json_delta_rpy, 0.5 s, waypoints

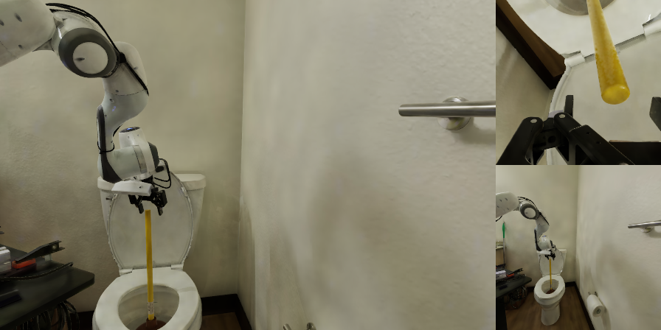R 644 -51 713, 35 5 -94, -17 98 -1, 77. Camera -291 -839 1071, 91 38 -14, 39 -92 3

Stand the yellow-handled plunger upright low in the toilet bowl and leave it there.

{"arm": {"position": {"x": -31.0, "y": -4.0, "z": 88.2}, "rotation": {"roll": -1.2, "pitch": 1.2, "yaw": -0.3}, "grip": 1.00}}
